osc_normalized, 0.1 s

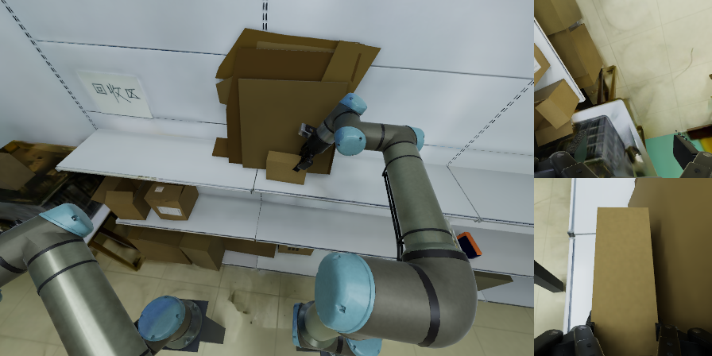R 526 -102 601, 5 42 -90, 99 -12 0, 51. L 97 667 632, 20 43 -88, -92 40 -2, 87. Camera -56 1 1184, 65 2 -76, 7 -100 3

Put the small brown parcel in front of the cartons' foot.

[0.000, 0.000, 0.000, 0.000, 0.000, 0.000, 0.73, 0.000, 0.000, 0.000, 0.000, 0.000, 0.000, -0.99]
